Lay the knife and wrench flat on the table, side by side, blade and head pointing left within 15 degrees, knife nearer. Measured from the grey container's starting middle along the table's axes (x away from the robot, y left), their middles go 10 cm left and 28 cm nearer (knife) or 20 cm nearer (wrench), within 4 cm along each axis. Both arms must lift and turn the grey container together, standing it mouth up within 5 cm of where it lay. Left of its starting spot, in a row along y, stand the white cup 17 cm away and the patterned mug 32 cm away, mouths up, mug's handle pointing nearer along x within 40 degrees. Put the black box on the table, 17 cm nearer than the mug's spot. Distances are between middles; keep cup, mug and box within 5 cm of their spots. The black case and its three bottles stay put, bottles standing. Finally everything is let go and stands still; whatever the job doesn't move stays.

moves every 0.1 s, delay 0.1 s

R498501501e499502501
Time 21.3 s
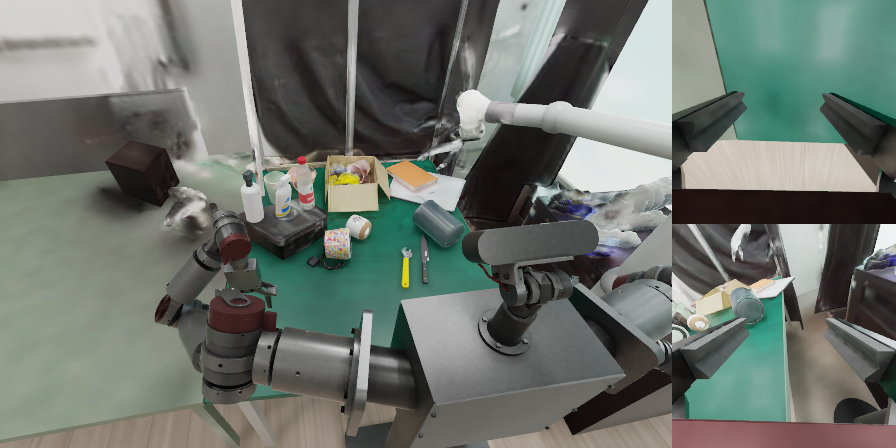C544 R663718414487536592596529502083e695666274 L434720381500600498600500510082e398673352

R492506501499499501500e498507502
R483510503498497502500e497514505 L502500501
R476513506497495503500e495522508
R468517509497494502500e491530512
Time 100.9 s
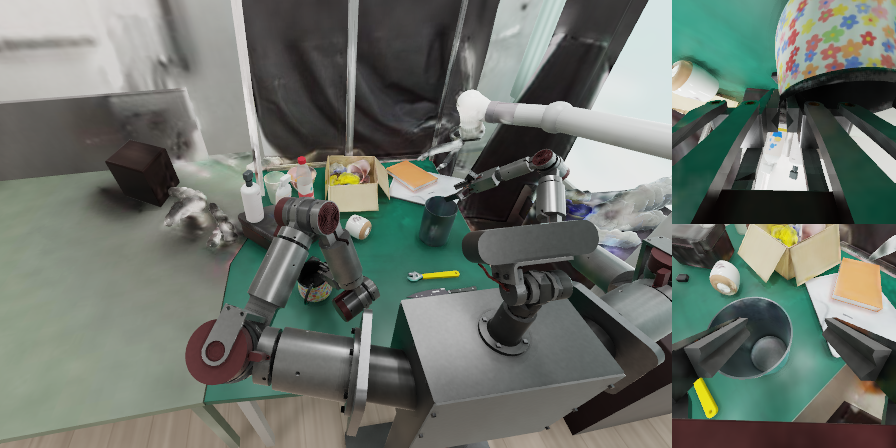C544 R609705500444571542560499580081e654670405 L484728429463561570418514445007e489618373

hold
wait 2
L500506499496501504495
L500512499492501508495
L500514500494499505495e494518508
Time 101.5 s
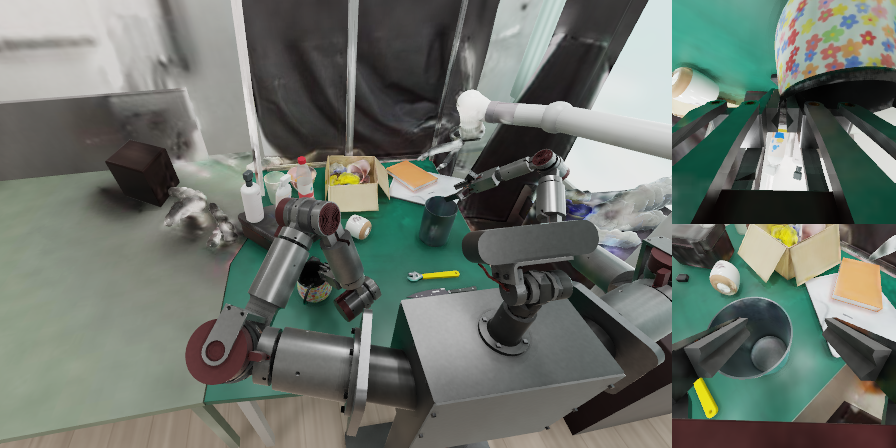C544 R609705500444571542560499580081e654670405 L485730430461561569416507446007e489619374

L501514499497499501495e489520512
L499511498
L499505498499500500537
L500502500500500500537
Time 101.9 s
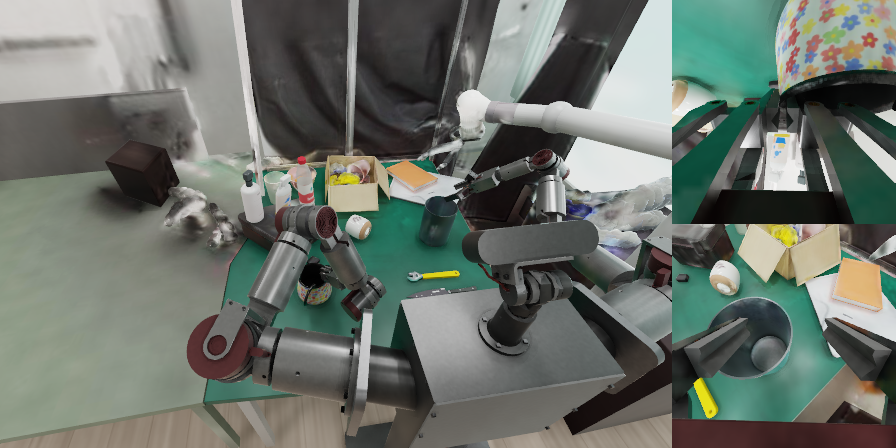C544 R609705500444571542560499580081e654670405 L485733430459563566416503446010e487624376

L500502500500500500528
L500501499500500500509
hold
Le496503502
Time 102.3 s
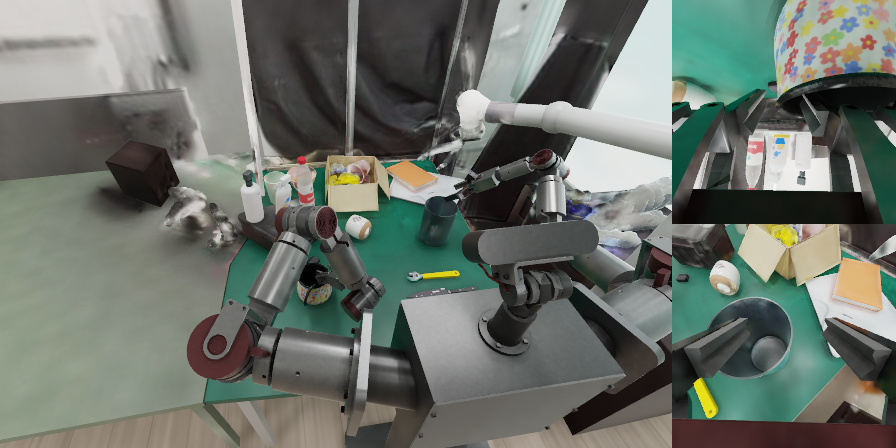C544 R609705500444571542560499580081e654670405 L485733430459563566416502446042e487624376

Le496503502
L500495498
L502489497
L502486498
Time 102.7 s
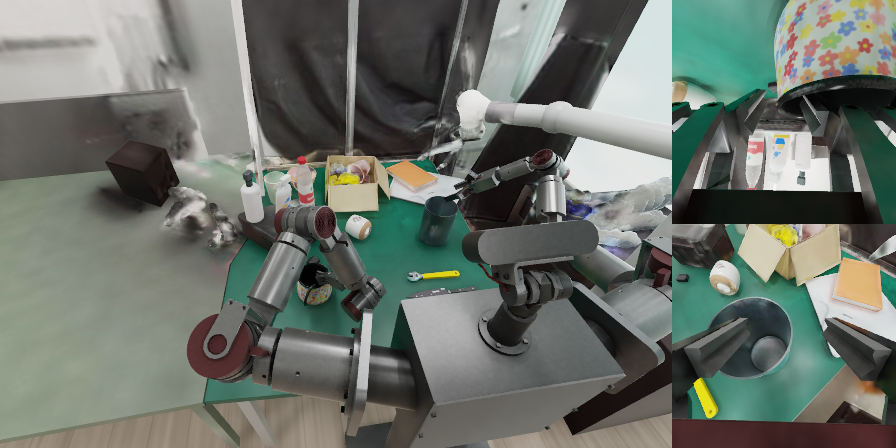C544 R609705500444571542560499580081e654670405 L485733429459563566416502446042e486624376

L502486498e488498505
L502486498e486500506
L501488496
L502487497500500500540
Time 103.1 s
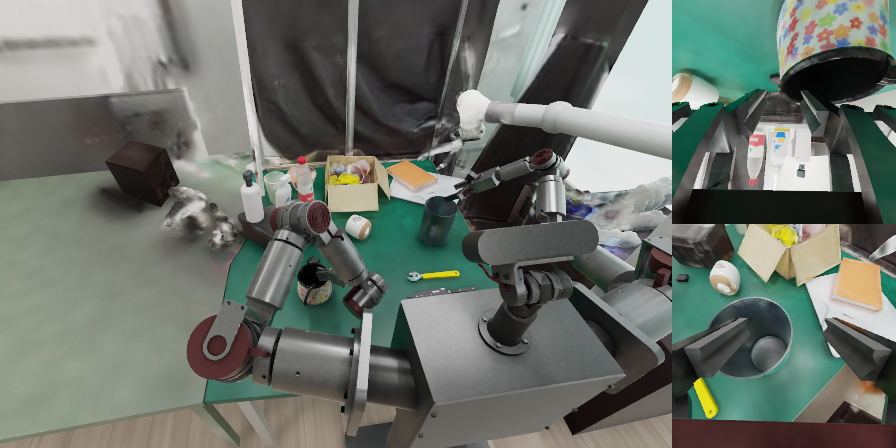C544 R609705500444571542560499580081e654670405 L486727428459563566416503446042e484622377

L502486498500500500540
L502491499500500500529e493499502
L500496500500500500510e494504503
hold
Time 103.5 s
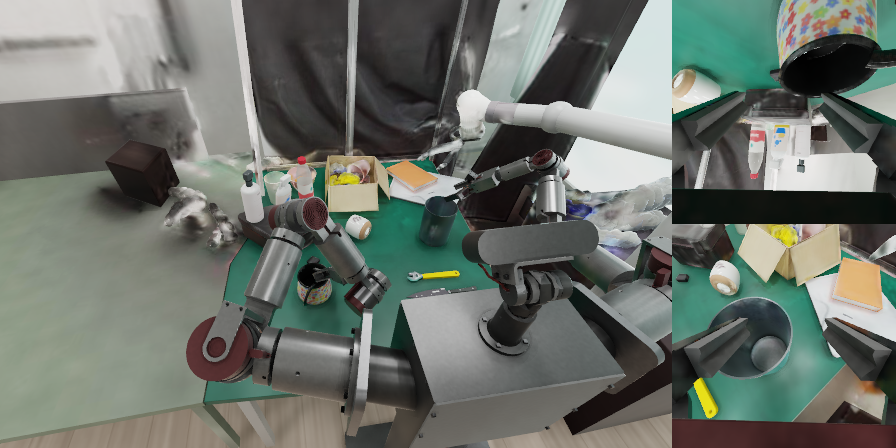C544 R609705500444571542560499580081e654670405 L486723427459563566416502446081e482619377

hold
hold
hold
hold
hold
